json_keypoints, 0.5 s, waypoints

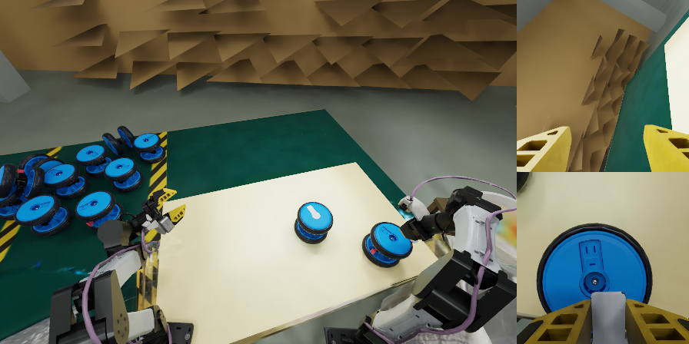R 303 -488 186, 35 16 -92, 50 -86 3, 22. L 316 277 285, 64 -76 13, -29 -40 -87, 52. Camera -71 19 842, 68 1 -73, 3 -100 2
{"right": {"points": [261.6, -507.7, 297.3, 292.5, -469.8, 185.7, 313.8, -506.1, 187.2]}, "left": {"points": [239.6, 368.2, 268.5, 305.3, 262.6, 253.1, 326.6, 291.5, 316.0]}}

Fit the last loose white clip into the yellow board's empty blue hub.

{"right": {"points": [262.2, -506.5, 292.5, 291.8, -467.2, 181.5, 310.3, -499.4, 181.2]}, "left": {"points": [239.6, 368.0, 268.1, 305.6, 262.5, 252.6, 326.9, 291.5, 315.6]}}
